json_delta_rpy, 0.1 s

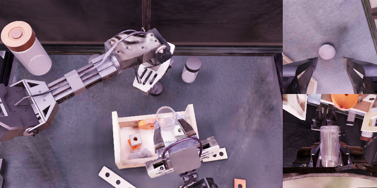R 155 -49 181, 93 30 -20, -33 93 -16, 35. L 306 -41 46, 3 -5 -100, 86 -51 5, 52. Camera -6 5 752, 36 0 -93, 0 -100 0

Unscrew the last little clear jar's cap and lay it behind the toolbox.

{"right": {"grip": 0.00}, "left": {"position": {"x": -0.5, "y": 1.1, "z": -6.6}, "rotation": {"roll": 0.5, "pitch": 0.3, "yaw": 0.0}, "grip": 1.00}}
